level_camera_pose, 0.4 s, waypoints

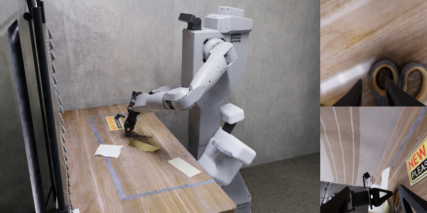R -199 732 2095, -72 0 -69, -15 98 15, 64. L -212 844 1815, -30 95 3, 11 0 99, 29. Camera 874, 0 34 94, 100 0 0
R450683774428500431485598515064 L447711704470595503511500599029

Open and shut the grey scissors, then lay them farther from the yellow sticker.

R450683774427500431485598516065 L447715704471596503511500599030
